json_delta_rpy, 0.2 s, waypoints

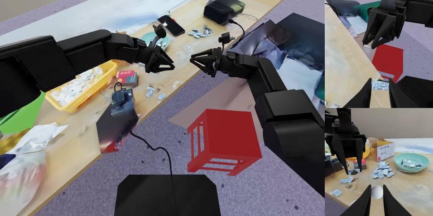R 650 -93 95, 29 95 -7, 95 -30 -11, 18. L 617 -6 97, 5 -88 -48, -98 -13 15, 26. Base. Camera 219 24 479, 49 0 -87, 0 -100 0

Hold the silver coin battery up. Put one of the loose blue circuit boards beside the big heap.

{"right": {"position": {"x": -9.3, "y": 11.0, "z": 6.5}, "rotation": {"roll": 5.1, "pitch": -4.3, "yaw": 6.3}, "grip": 0.00}, "left": {"position": {"x": 9.7, "y": -5.8, "z": 9.6}, "rotation": {"roll": -6.1, "pitch": -5.6, "yaw": -7.5}, "grip": 0.21}, "base": {"forward": -0.2, "left": 0.1, "turn_left": 0.0}}
